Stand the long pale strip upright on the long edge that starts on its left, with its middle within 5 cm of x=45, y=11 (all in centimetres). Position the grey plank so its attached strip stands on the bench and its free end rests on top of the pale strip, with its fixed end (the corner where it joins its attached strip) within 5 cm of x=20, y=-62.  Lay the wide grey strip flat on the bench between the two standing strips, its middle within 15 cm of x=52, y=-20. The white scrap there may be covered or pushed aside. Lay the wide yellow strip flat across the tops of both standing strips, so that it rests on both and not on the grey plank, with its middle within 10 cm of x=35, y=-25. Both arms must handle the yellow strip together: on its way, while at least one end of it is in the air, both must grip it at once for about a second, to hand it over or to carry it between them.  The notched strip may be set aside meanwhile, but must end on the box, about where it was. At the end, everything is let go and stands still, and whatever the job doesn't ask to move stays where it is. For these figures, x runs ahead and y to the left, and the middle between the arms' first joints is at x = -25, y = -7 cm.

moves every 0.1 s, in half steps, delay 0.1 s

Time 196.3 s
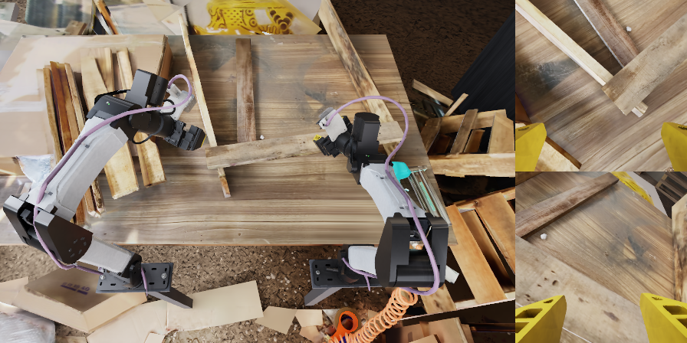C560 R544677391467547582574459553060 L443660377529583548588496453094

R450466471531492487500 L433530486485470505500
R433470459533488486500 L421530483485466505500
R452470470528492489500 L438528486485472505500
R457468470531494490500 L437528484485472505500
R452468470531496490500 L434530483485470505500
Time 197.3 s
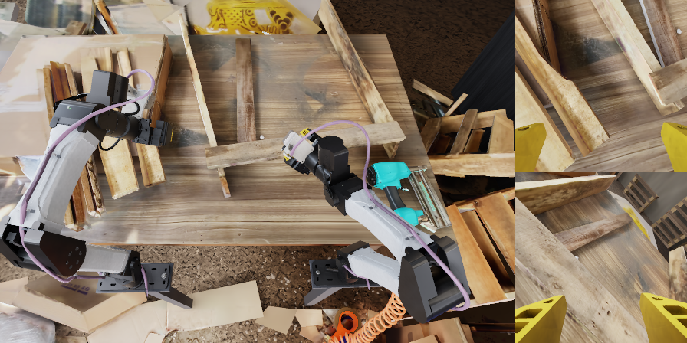C560 R520675378458536583557439555060 L421658374513585551598496482094

R461468470529496495500 L438524483487472504500
R465466475531498496500 L441522484487472504500
R459466471531498496500 L437520484488472503500
R438466459533492495500 L421518485487466502500
R457470472528496498500 L438516486488472503500
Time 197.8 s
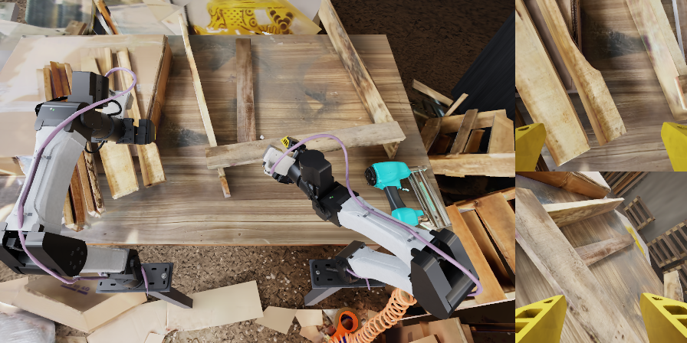C560 R507674370451529582547429553060 L408658372504586551600496499094

R463476478527498496500 L440514487487474502500
R456480474529498495500 L438510486490472503500
R438482464530492494500 L422508487489466501500
R459480475526496499500 L441514489489474501500
R462478481527498500500 L442514490489474501500
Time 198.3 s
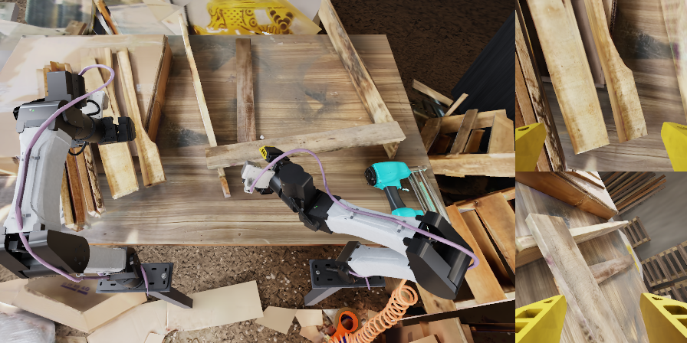C560 R492675362443524579534420549060 L394656370493587550598497519094

R455476480528498502500 L437516490487472502500
R435484467529492499500 L423516488487466500500
R456478479524496504500 L439518494487474500500
R456468483526498507500 L467526496487484500500
R448462485527498509500 L488530499486492498500
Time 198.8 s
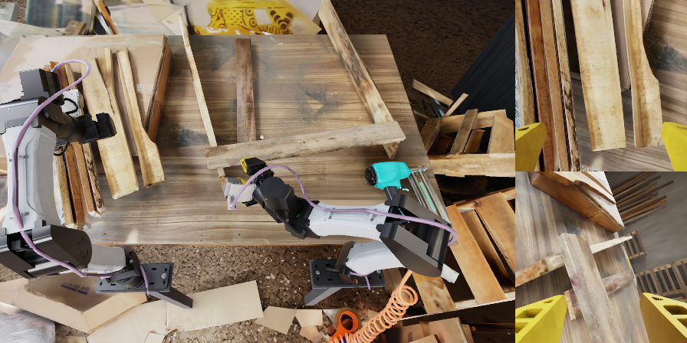C560 R481679358440521577525413543060 L383654368485586548594498533094

R429470477528494507500 L493528499486494498500
R448464485524496508500 L494528501486494498500
R451462486525496510500 L494528501487496500500
R445462487526496512500 L494524501488496499500
R426472480527492509500 L497516499493498499500
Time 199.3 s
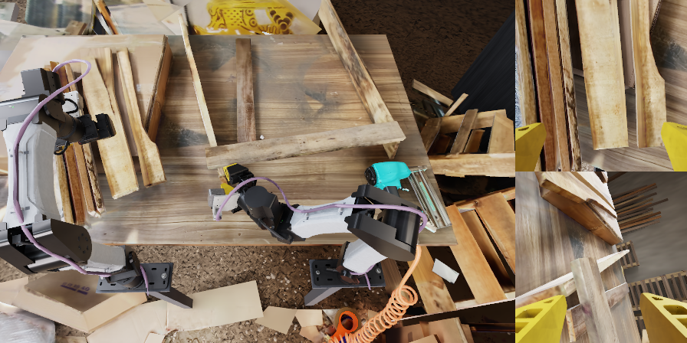C560 R468682354435517574518409536060 L383657369485589544594499535094

R446472484522496509500 L499508498
R448470485522496509500 L501504497
R443468483522494509500
R428476479523492507500
R447480481519494506500
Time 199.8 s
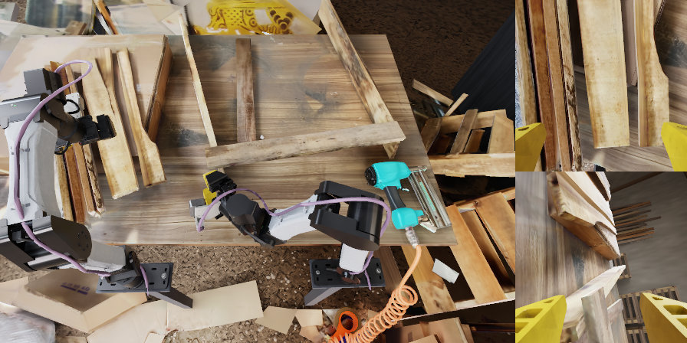C560 R454686350430513570511405529060 L382658368485589542594499535094

R448480481519494506500
R442480481520492508500
R427484478522490505500
R446484480519492506500
R447484477518492505500
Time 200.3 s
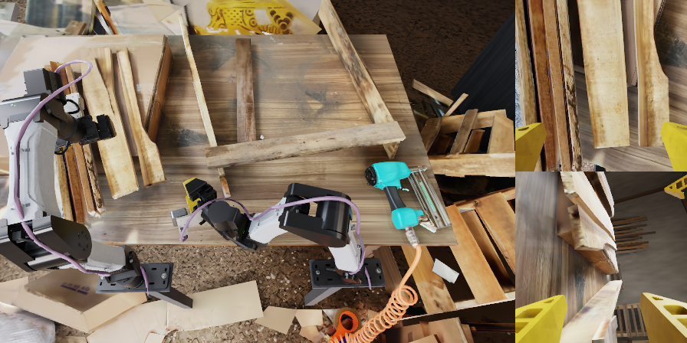C560 R442690347426510567506403522060 L382658368485589542594499535094

R439484476518490505500
R422488473521488503500
R443488474517490503500
R444492476517488503500
R438492481519488502500
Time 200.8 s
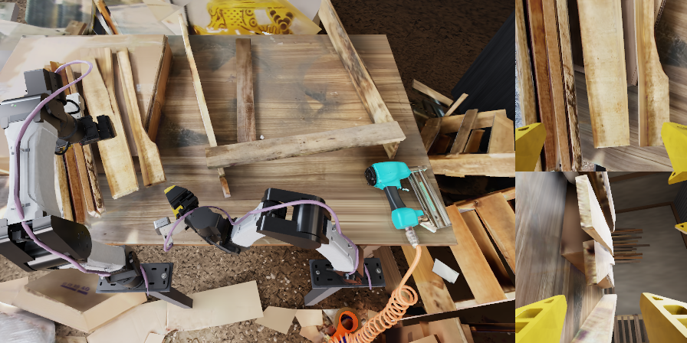C560 R429694343422508563500401513060 L382658368485589542594499535094

R426494480519486502500
R425500488516488501500
R434502492513490500500
R441502498512492501500
R463502498508494498500
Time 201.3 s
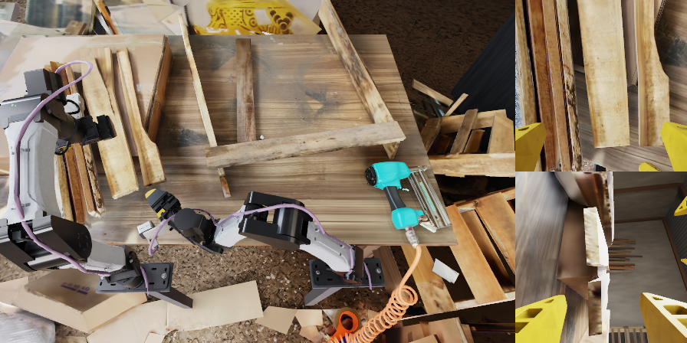C560 R413696343418503558500400505060 L382658368485590542594499535094

R471504501506496499500
R475500503506498499500
R472498507
R478500506
R483500506504498500500
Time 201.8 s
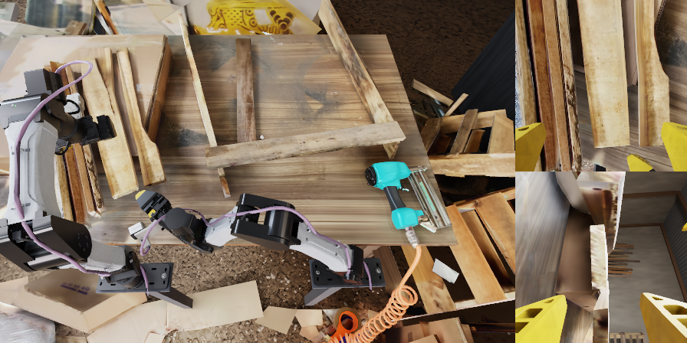C560 R408698344417503556498400503060 L382658368485590542594499535094

R487500504
R485498505
R485498505
R487496506
R495496504
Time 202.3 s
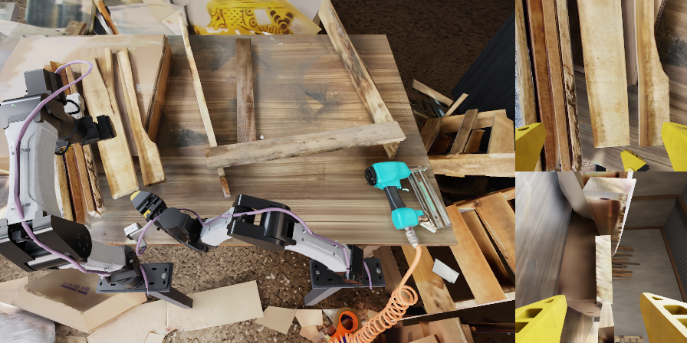C560 R404700344416503555497400502060 L382658368485590542594499535094

R500494504
R502490504
R502490504
R502490504
R502490504
R502490504
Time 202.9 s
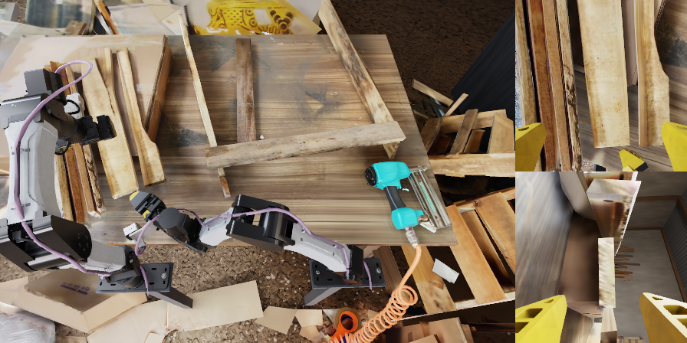C560 R403700344416504555497400502060 L382658368485590542594499535094

R502490504
R502490504
R502490504
R501492502
R501496502
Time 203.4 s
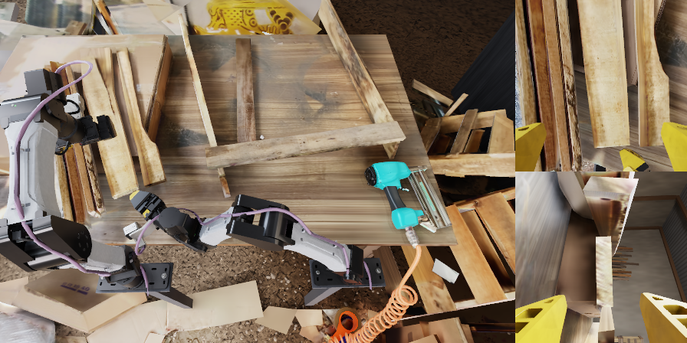C560 R403700344416503555497400501060 L382658368485590542594499535094

hold
hold
hold
hold
R482500513502502499500 L497506508505498502500
R463502529502506499500 L496514515511498504500
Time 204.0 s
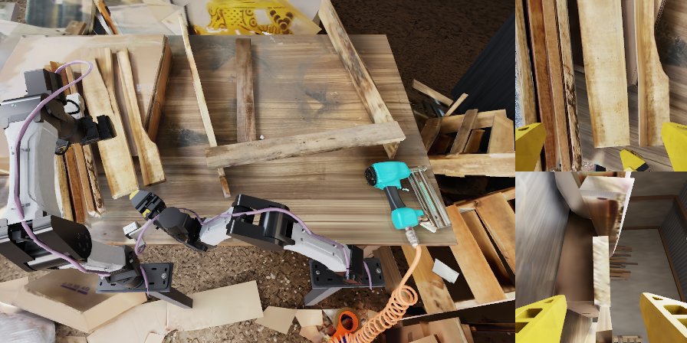C560 R403699344416502555499400501060 L382658368485590542594499535094

R449506541501510497500 L495518522514498506500
R448522543498512492500 L492510529520496508500
R451536541496514487500 L490502534525496510500
R453536541496514487500 L489500537526496512500
R470536530496512487500 L489500537526496512500
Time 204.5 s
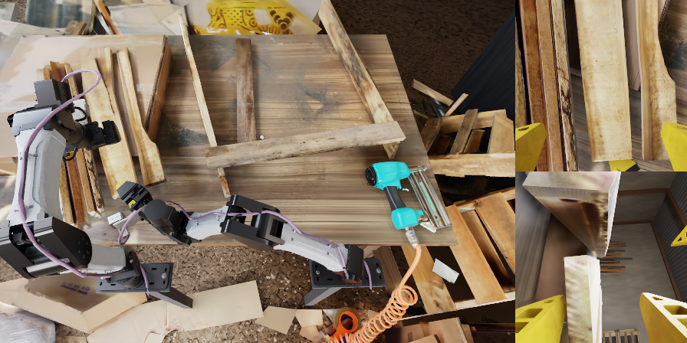C560 R392695351419496559504400499060 L382665370483587546593499536094

R488536517497508484500 L488500539526494512500
R502538508497506484460 L487500537525494510500
R502534504496504487460 L487498537525494510500
R502514504495502489460 L487496537528494511500
R501484502496502495479 L487496537528494511500
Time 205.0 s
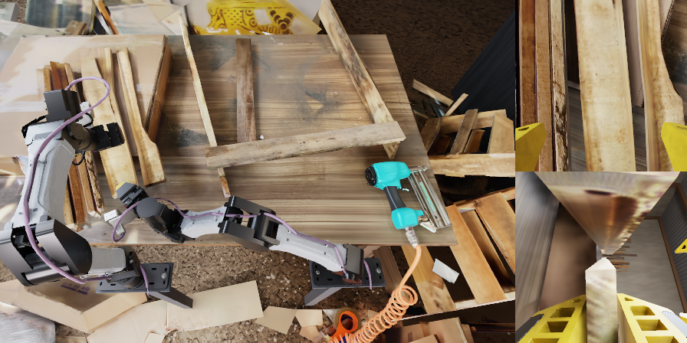C560 R390700354421501561498400500020 L381670374479582553593500537094

R502458504494502496481 L487496537528494511500
R500438504491502495481 L486494540528494511500
R501422506488502494481 L488492539528494511500
R501414506486502494490 L488488535525494510500
R502416508485502496490 L491484531524496508500
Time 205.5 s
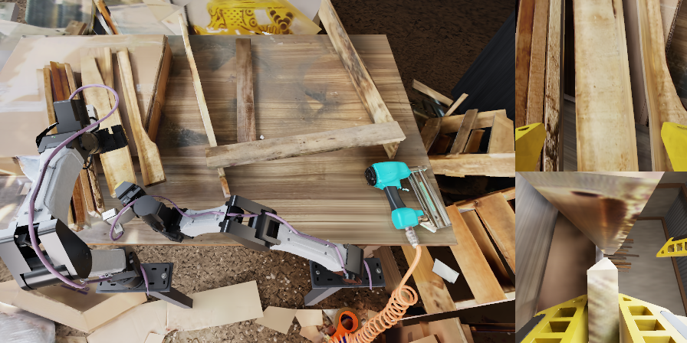C560 R389697354421504561496400501019 L380675378475576560592501538094

R503432507488502499490 L490478525520496508500
R505442506488502499490 L494476519516496506500
R505446506488502499490 L494474514513496505500
R505442506488502499490 L496478511511496504500
R508442507488502499490 L497482508509498505500
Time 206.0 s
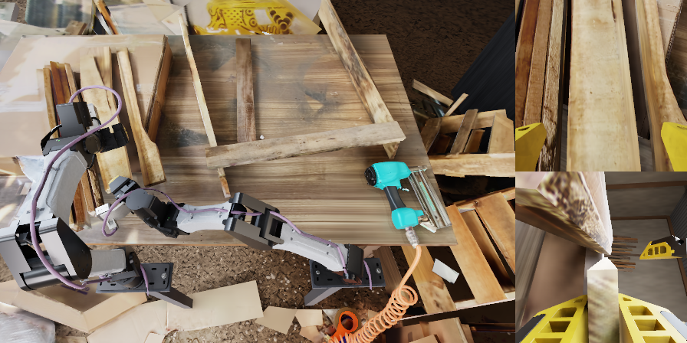C560 R388691354422507562494400505019 L379675381473572564592500539094

R508444507488502499490 L497482508508498503500
R508446507488502499490 L498486505508498503500
R508448507489502501490 L497490504
R510454506491502500490 L499496503
R510458506491502500490
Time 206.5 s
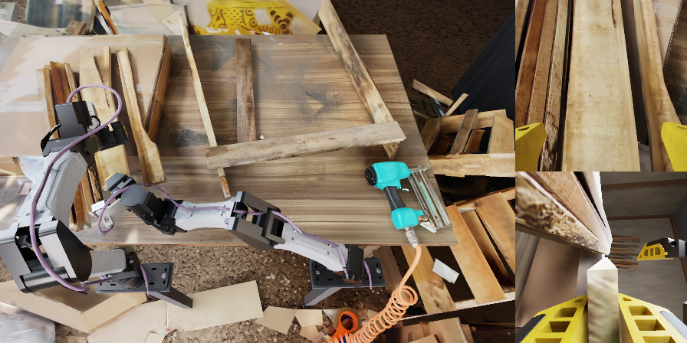C560 R388687355422509562494400506019 L379673382471568567592500540094

R510460506491502500490
R512460506491502500490
R512462506492502502490
R512462506492502502490
R509468505494502501490
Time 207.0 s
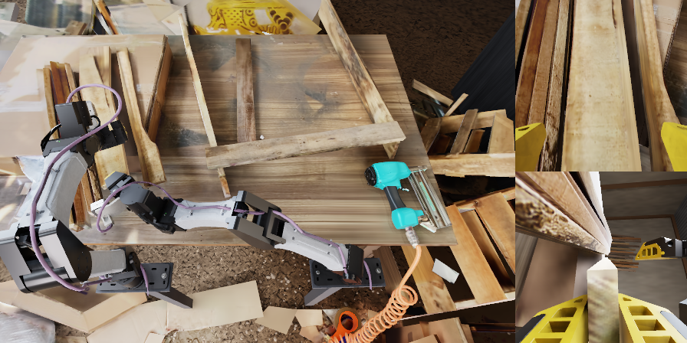C560 R388685355422510561494401508019 L379672382471568567592500540094

R508482503
R504494500
hold
R503504501
R503504501
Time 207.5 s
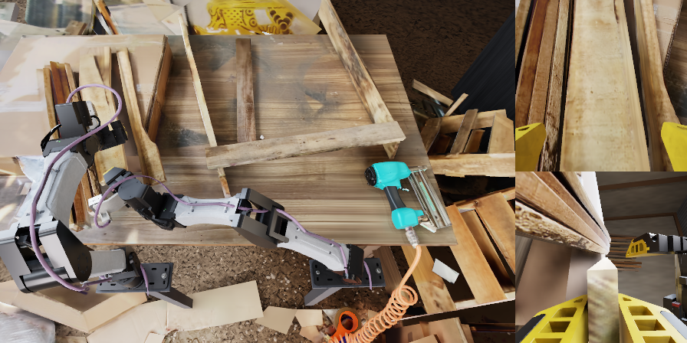C560 R389681355421511561494401510019 L379673382471568567592500540094

R503504501
R503504501
R503504501
R503504501
R503504501
R503504501
R504504503
R504504503
R502502504
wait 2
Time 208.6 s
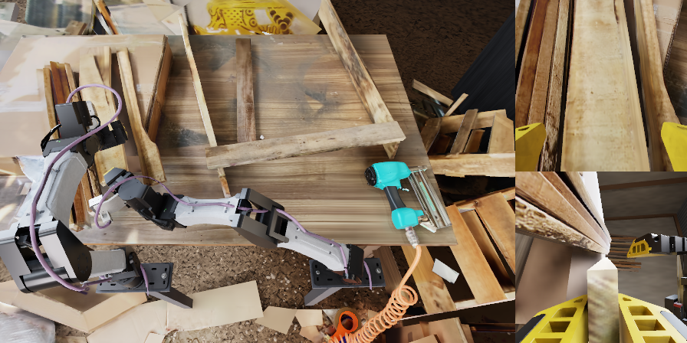C560 R389682355422511561493401510019 L379673382471568567592500540094

L497520504
L495536507
L494546510
L493528512
L492518515
L493510517
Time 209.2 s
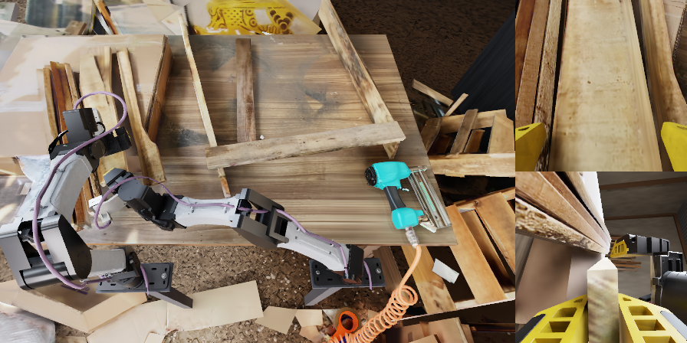C560 R389682355422511561494401510019 L379680382471570565592501540094

L492516515
L494514512
L494512512
L494510512
L494514510
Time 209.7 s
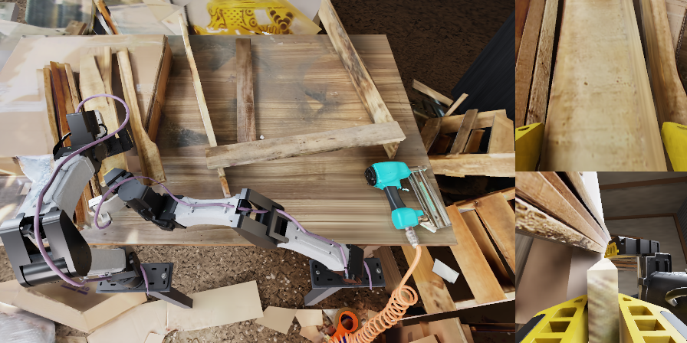C560 R389682355422511561494401510019 L378683383471569566592501540094

L494518510
L495514509
L495506509
L495500507
L495498507
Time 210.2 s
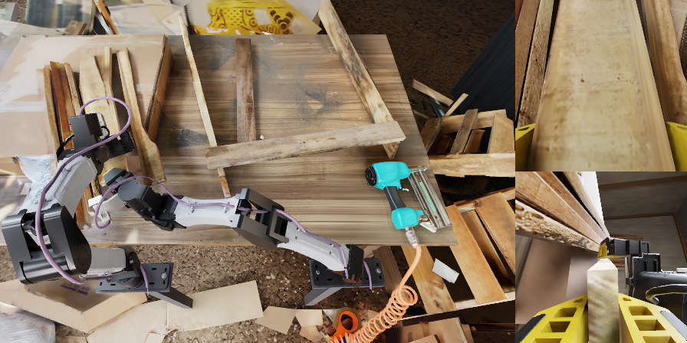C560 R389681355422511561494401510019 L378685384471569566592500540094

L495500504
L495500504
L495500503
L496500502
hold
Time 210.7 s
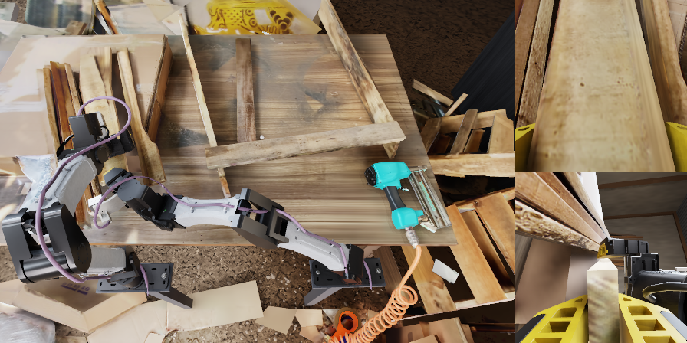C560 R389681355422511562494401510019 L378685384471568567592500540094

hold
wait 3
L500498500500500500460
L500498500500500500460
L497498499498498501460
L497498499498498501460
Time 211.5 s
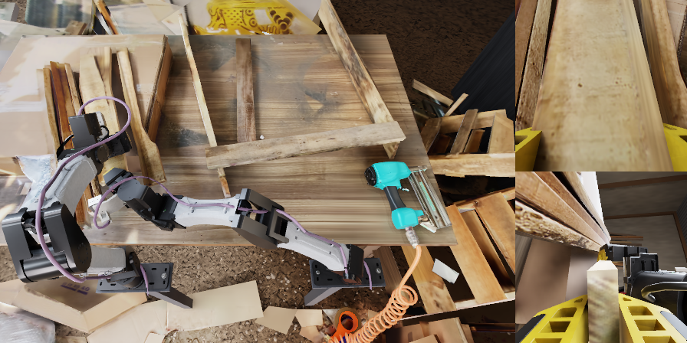C560 R389681355422511562494401510019 L378686385472568567592500539077

L497498499498498501460
R500502500 L497494499501498502490
R500500500504498500490 L497490499504498503490
R500498500505498502490 L497486499505498502490
R500498500508498503490 L497482499506498504490
R500494500511498504490 L497476499509498505490
R502492499513498505490 L497470499512498506490
R501490497514498506490 L497466499514498506490
R501486497517498507490 L496460497517498507490
R499480498519498506490 L495450498520498510490
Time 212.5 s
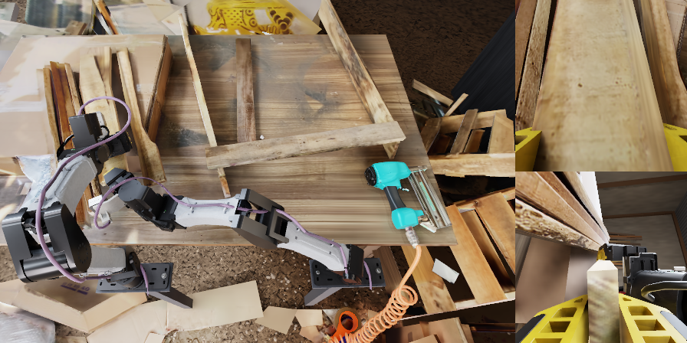C560 R389682355422510562495401509019 L378686385472568568592499539077

R499478498519498506490 L495450498519498511490
R500478500519498506490 L496448500518498509490
R498478501519498506490 L494450501518498509490
R498478501519498506490 L494450501518498509490
R498478501519498506490 L494450501518498509490
R498478501519498506490 L494450501518498509490
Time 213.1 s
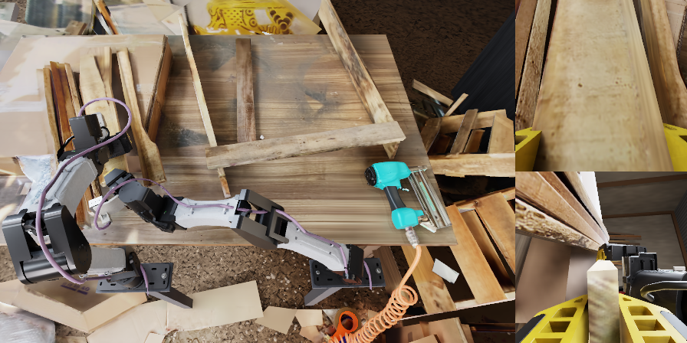C560 R389682355422509562495400509019 L379686384472568568592499539077

R498480501516498506490 L494454501516498510490
R499486503513498505490 L495464503512498507490
R499494503508498503490 L495480503507498505490
R499502503 L495494503
R499506503 L495500503
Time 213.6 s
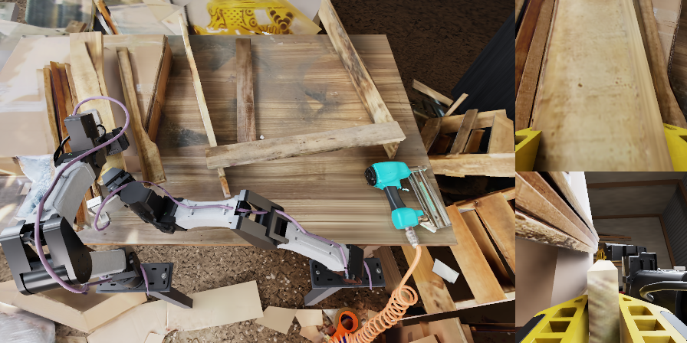C560 R389678354422502563498400501019 L378680384470561573592499539077

R499506503 L497502504
R499506503 L497500504
R499506503 L497500504
R501506502
R501506502
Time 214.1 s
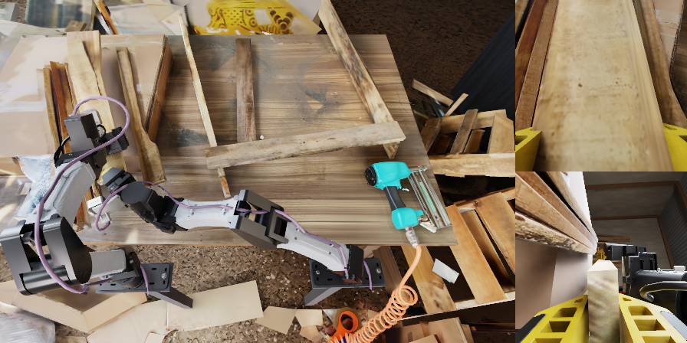C560 R389678355422501562499400501019 L378679384468561573592500540077

R501506502
R501506502
R501506502
R501506502
R501504502
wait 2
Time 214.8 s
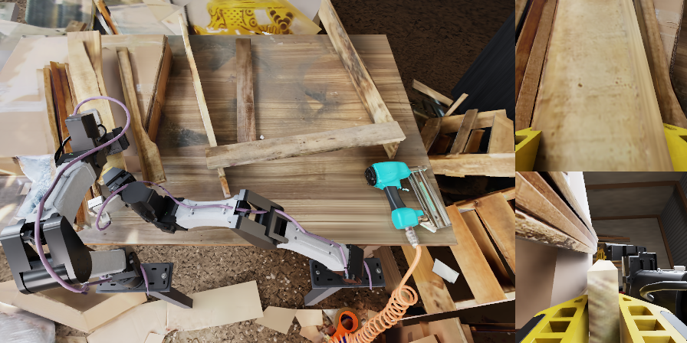C560 R389678355422501562499400501019 L378680384469561573592500540077

hold
R499500498 L502490499505500502490
R500498500 L502480499512500506490
R500494500 L501472497519500506490
R500492500 L498464496524500508490
R503488496499500498525 L498456496525500510490
R505482496499500498525 L500446496525500510490
R527478482496494502526 L502436499528500511490
R538474446492482506506 L504420513534500506490
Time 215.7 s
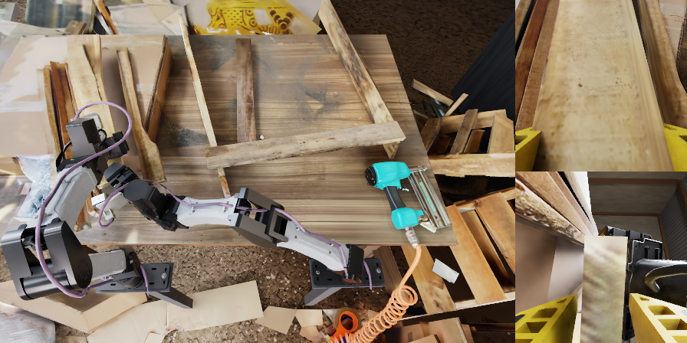C560 R393682362426504567492400497045 L377682380466562571592505540077

R547454408490470512500 L505402524542500504490
R549426394489464519500 L503386530548500503490
R551416404487470528500 L518380542555506502490
R554406418483478535500 L532382551554514501490
R550402429482484540500 L544388559550520498490
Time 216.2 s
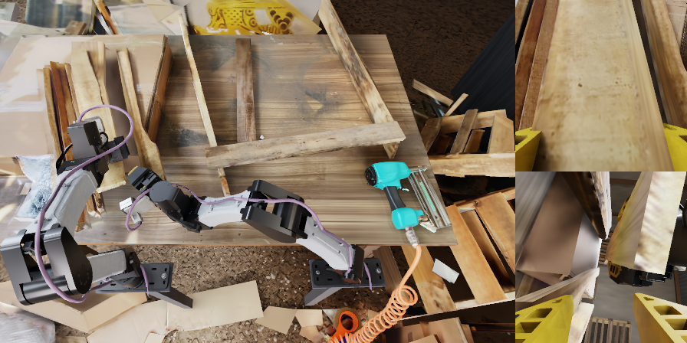C560 R410685357424510564484401497048 L379682379466562570592508538077

R553398439480486541500 L557392568549528496490
R558400445479490544500 L569390573550534493490
R562406450476492543500 L576390579551536491490
R538414455479490539500 L558388574551528491490
R513424458482488536500 L540388569551520491490
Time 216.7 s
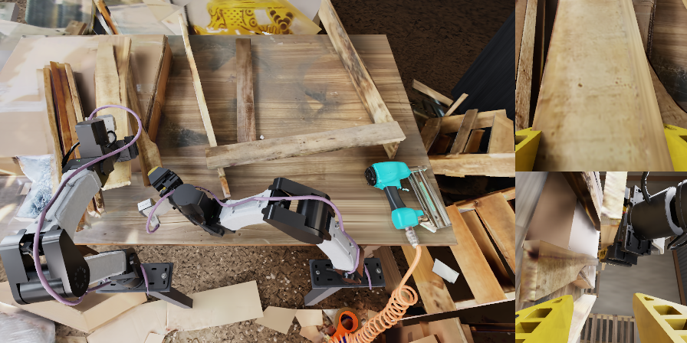C560 R425679354425507566492400502048 L388682382478563574597507522077

R520428459482490536500 L544388572551522491490
R546436458479492535500 L554386578551526491490
R537436457480492532500 L550384576553522490490
R542422462481492538500 L563384579552528488490
R518426460483490537500 L553382572552524488490
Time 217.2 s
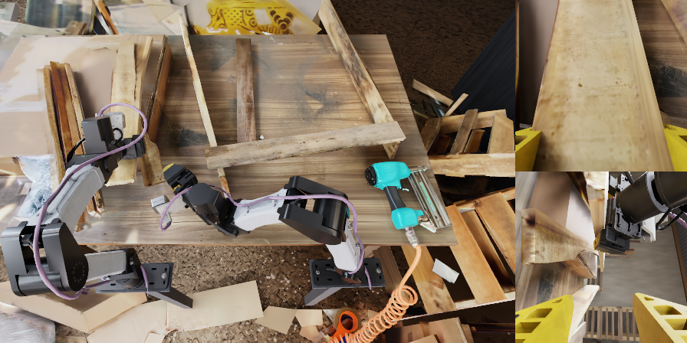C560 R433677355428507569495400505048 L393683385485564575599506514077

R510442457483488533500 L542380568552520488490
R521440461483490533500 L551380573551524486490
R546440462479492535500 L565382579553528485490
R540440463481490534500 L559382576551526486490
R542430466480492536500 L571384577550532484490
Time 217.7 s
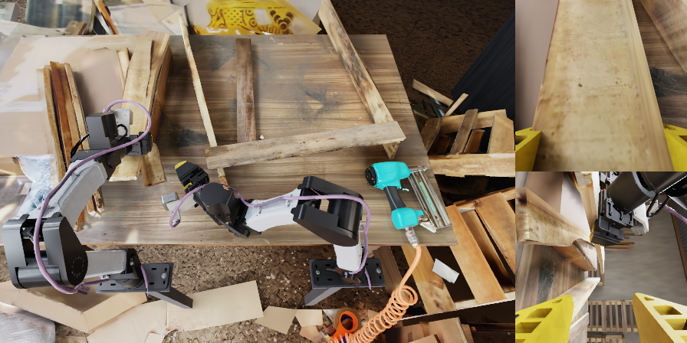C560 R442674355430506572500400508048 L398682388493564576600505505077

R516440464483490535500 L559384567550528484490
R534450464479492535500 L570382575549532483490
R517454463482490531500 L559384567549526483490
R537452466479494535500 L572382576549532483490
R519450466481492534500 L564384567549528483490
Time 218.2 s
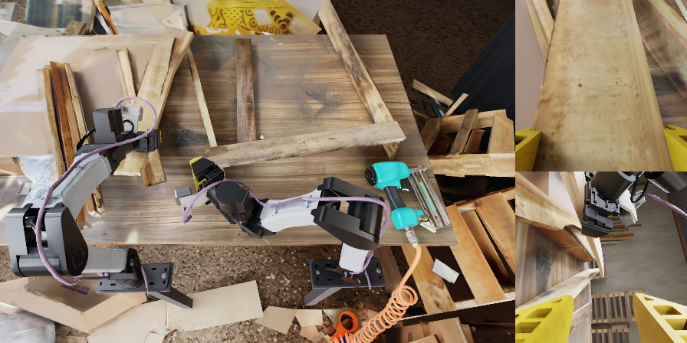C560 R451670356434504575507401511048 L405682392503564576600503493077

R528456466478494533500 L570382571549530483490
R510460466481490529500 L559382562549526483490
R532466469475496532500 L576380570549532481490
R518470469479494530500 L567380565548528479490
R508476467480490527500 L558382561548524479490
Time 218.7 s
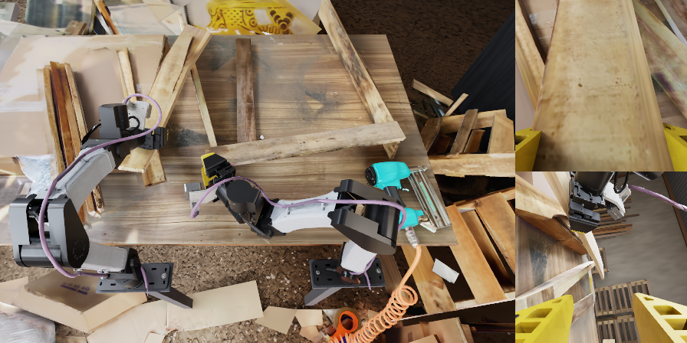C560 R460667357438502579515402514048 L411682396511564576599503483077

R519474471477494531500 L573384563548532479490
R528476471475496532500 L575386563548534479490
R521472470477494531500 L570384562548530479490
R530466474475500536500 L590386565547540477490
R516478472477496531500 L577384558547534477490
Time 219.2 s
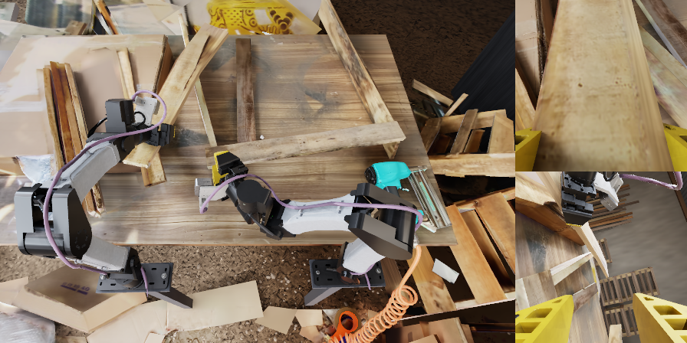C560 R467665358444502583522404518048 L416683400519564574597501474077

R508484471480492527500 L567382556546528475490
R521482474477496531500 L583386556544536476490
R514484473478494528500 L573386554544532476490
R516480472479494530500 L573386554544532476490
R528478475476500534500 L592394553541542474490
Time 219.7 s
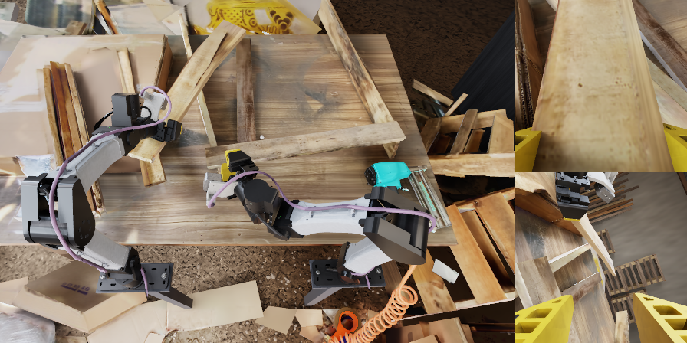C560 R474664359449504586529407522048 L422682404527563573594500465077

R549482481470506539500 L614398560541550474490
R539482479475502535500 L603396557539546475490
R523484478478498533500 L595398540538542473490
R527494478474500533500 L602400537536546474490
R547496482469506537500 L614402547535552472490
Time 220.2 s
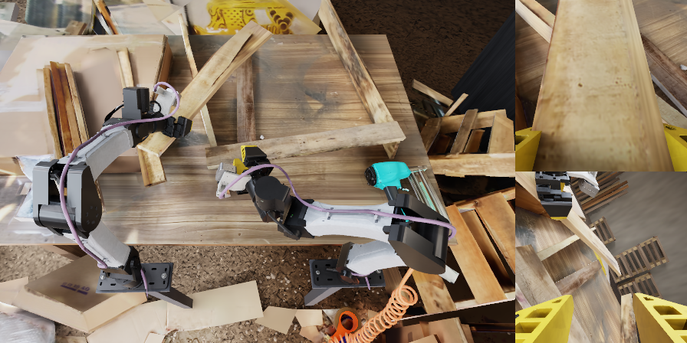C560 R484661360458506590541412525048 L431683409538562568588499452077

R538490482475502535500 L600404545533546473490
R523490480478500533500 L593408531531542472490
R526500481475500532500 L602416522528548471490
R545502483471506536500 L617420530526554472490
R548492484472506538500 L615422531526552472490
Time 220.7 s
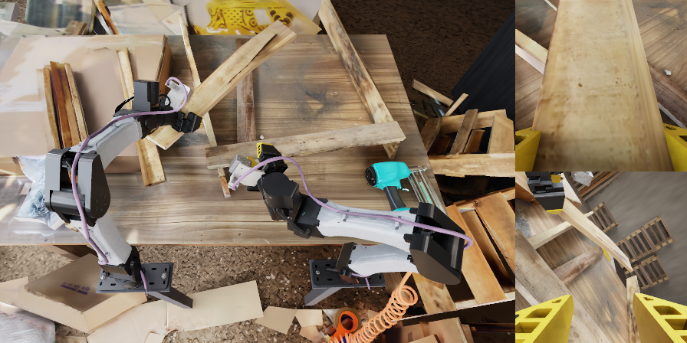C560 R496660362468512594552419527048 L442683416550561562579499438077

R552490484471508541500 L627430523524558471490
R551498486468508540500 L632434516521562470490
R542496486472506538500 L622432514518558469490
R544486485472508543500 L623434511518560469490
R547482486473510544500 L627436505516562468490
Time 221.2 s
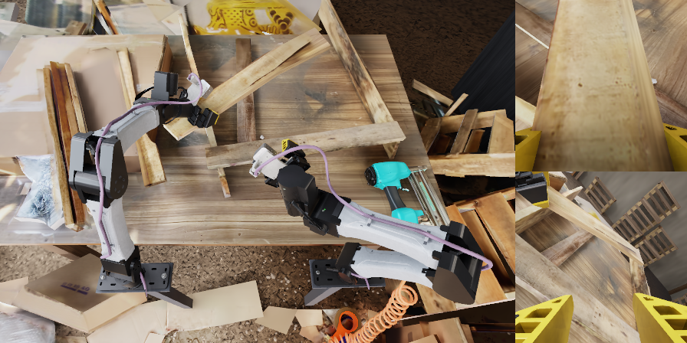C560 R511660364481520596565429527048 L457687422561560551564500423077

R540482485474506544500 L618434505513558467490
R541484484475506545500 L623440501510560466490
R541488484473506544500 L626444494508564465490
R532488484474504544500 L617442490506560466490
R538486486474506546500 L593440477505550464490
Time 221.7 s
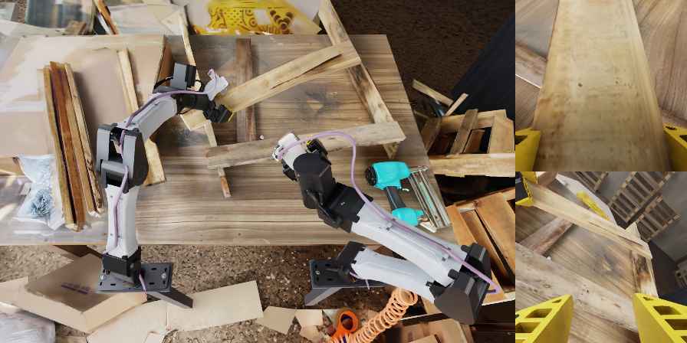C560 R526658367495528596578441522048 L471690430570560538546502411077

R542488486473508549500 L568434462501540466490
R530490483475504545500 L551428462500534464490
R529488482476504547500 L546422471502530463490
R534490483474506548500 L546418475503528461490
R525488483479504544500 L549420476505528460490
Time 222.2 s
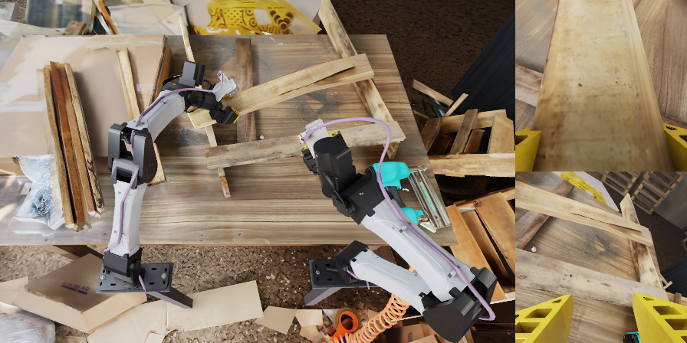C560 R540657369504539592587453516048 L474692428572562532541501409077

R526488485478504546500 L546426475504528462490
R526492485477504549500 L543434475503526465490
R518490487480504545500 L537442475502524468490
R518488487481504547500 L532454474500522473490
R515494490479504548500 L524464473498520479490
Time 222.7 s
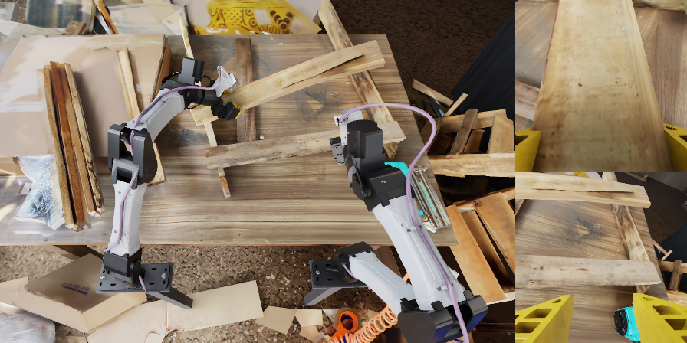C560 R556654370513549586594466505048 L477686429578554532538500407077

R510492488482504545500 L522474472497518484490
R508488489482504546500 L515482475497514488490
R502488490484502545500 L510486480497512490490
R508486489486506545500 L506488484497508495490
R486486489492500539500 L505492487498506496490
